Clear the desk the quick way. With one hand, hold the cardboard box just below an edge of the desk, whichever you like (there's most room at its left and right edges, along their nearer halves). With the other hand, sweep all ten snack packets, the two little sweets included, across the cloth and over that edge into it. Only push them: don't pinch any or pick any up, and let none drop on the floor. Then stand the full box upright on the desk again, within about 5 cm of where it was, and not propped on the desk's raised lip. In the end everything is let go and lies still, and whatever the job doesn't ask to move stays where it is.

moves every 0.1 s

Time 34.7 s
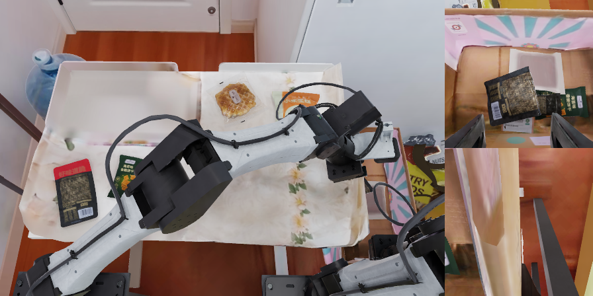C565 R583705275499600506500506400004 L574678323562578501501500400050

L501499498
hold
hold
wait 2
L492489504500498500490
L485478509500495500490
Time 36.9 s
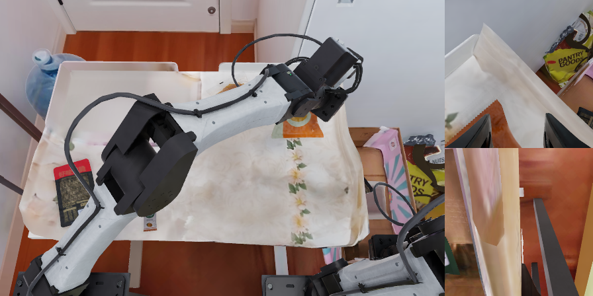C565 R583705275499600506500506400004 L556661361547572552574500433040

L469503548503469499500
L472510542503472500500
L475516538503475501500
L480529528502478502500
L483539520502480502500
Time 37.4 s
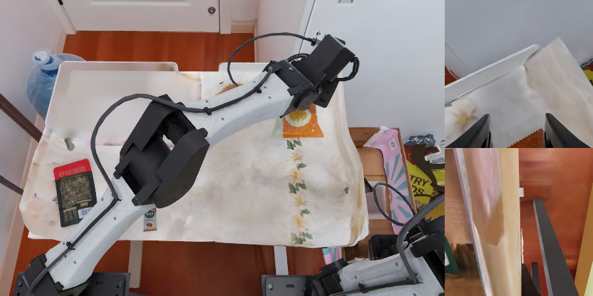C565 R583705275499600506500506400004 L552668372532570563590499456040

L485534513502484502500
L487519508502488502500
L487508504501492503500
L485505497499494504500
L484502490498495505500
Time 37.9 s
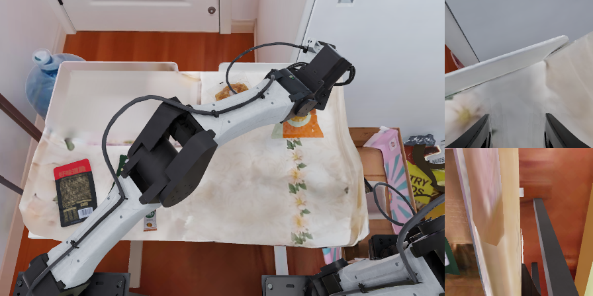C565 R583705275499600506500506400004 L550673374527570566594498465040

L481503476495496506500
L478503462493497507500
L479502457492498507500
L480502454491498507500
L479502454491498507500
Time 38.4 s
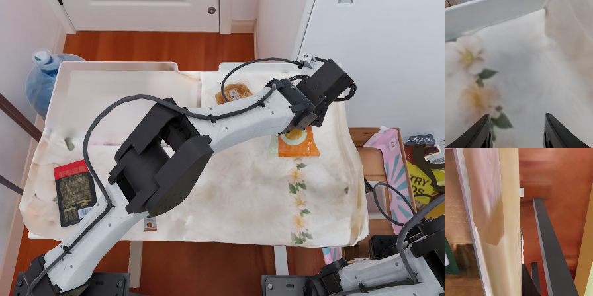C565 R583705275499600506500506400004 L546674363522576560594499467040

L479501458492498506500
L479499457491498505500
L478498455490498505500
L482496467493498504500
L487490482496500502514
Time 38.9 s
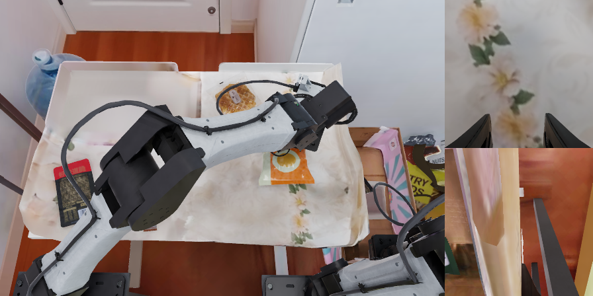C565 R583705275499600506500506400004 L541676346516585550595501468040

L488485494498501501514
L482468502498509502507
L478452507498516502500
L473451506499521502500
L471459503499523502500
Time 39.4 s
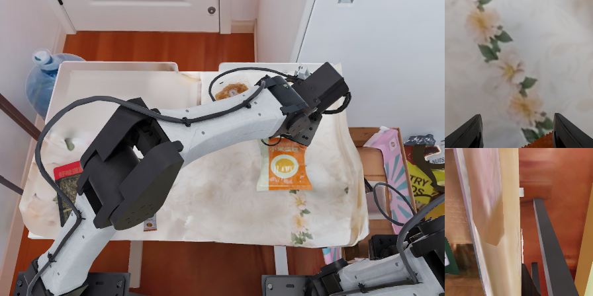C565 R583705275499600506500506400004 L537667345521588542589500455053

L470476492498526505500
L469491483497527508500
L467497480496528509500
L467495481496528509500
L467490482497528507500
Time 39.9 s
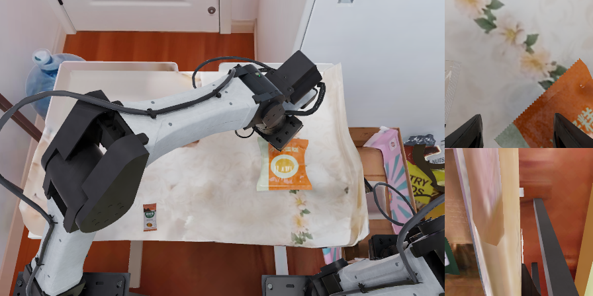C565 R583705275499600506500506400004 L528666339525593528570503429053

L467489483498527506500
L467490482498528506500
L468491481497528506500
L468492482497528506500
L469492483497528506500
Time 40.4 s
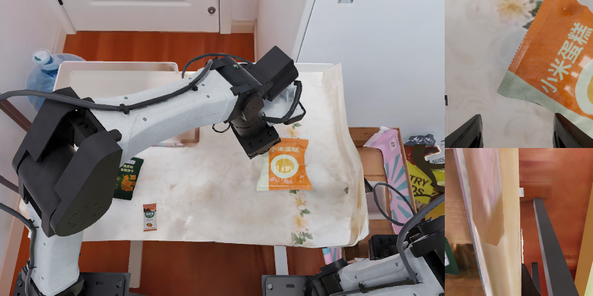C565 R583705275499600506500506400004 L518665332523596512543501410053

L473497485498528505500
L476502487498528505500
L479516487499526504500
L481528488500523502500
L482535488500520502500
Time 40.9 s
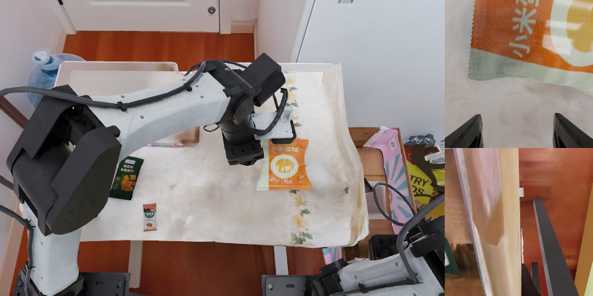C565 R583705275499600506500506400004 L513671328522597504513501401053

L486528491499516502500
L491522494499513502500
L496517496498509501500
L499514495498506501500
L514509496498504498500
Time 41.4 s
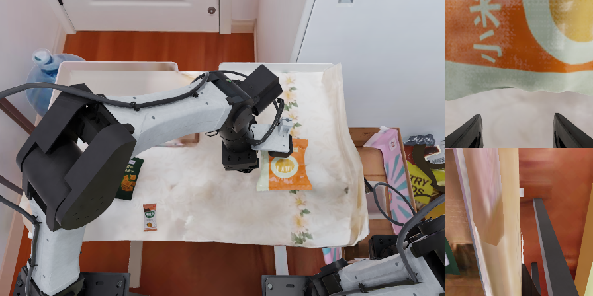C565 R583705275499600506500506400004 L514677327522597500501500400053

L528504497499503494500
L536500498500502492500
L540497496500501491500
L542497497499500491500
L542498497498500490500
